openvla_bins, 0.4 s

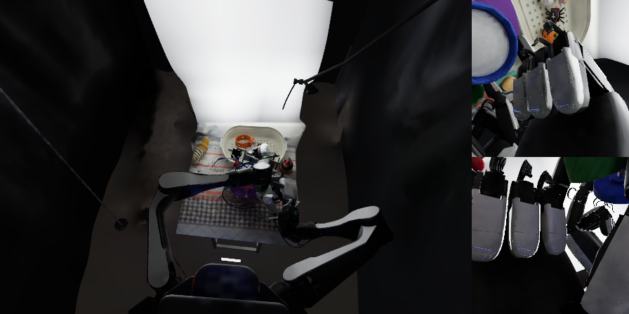R 112 128 1157, -85 -34 39, -50 74 -45, 47, tips 35 108 73, 37 36 78, 22 74 7, 37 72 -7, 50 71 -23. L 54 47 1134, -36 52 78, 43 -65 63, 69, tips 21 -119 81, 21 -23 83, 19 -76 9, 34 -74 0, 49 -77 -18. Camera 1162, 1 -52 -86

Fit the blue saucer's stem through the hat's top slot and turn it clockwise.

128 128 128 128 128 128 0 128 128 128 128 128 128 128 128 128 128 128 128 128 128 128 127 129 131 128 128 128 66 128 128 128 128 128 128 128 128 128 128 128 128 128 128 128
